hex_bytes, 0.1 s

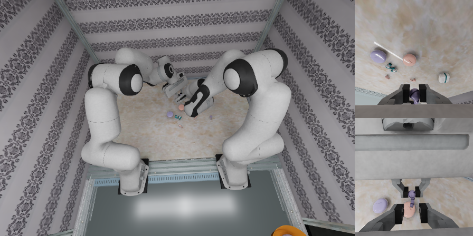R 6 829 652, -38 83 41, 74 0 68, 24. L -18 850 678, 39 82 -42, 73 0 68, 15. Camera 981, -4 87 49, 100 5 0

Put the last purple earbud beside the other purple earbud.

800800800800800800C46800800800800800800DBA
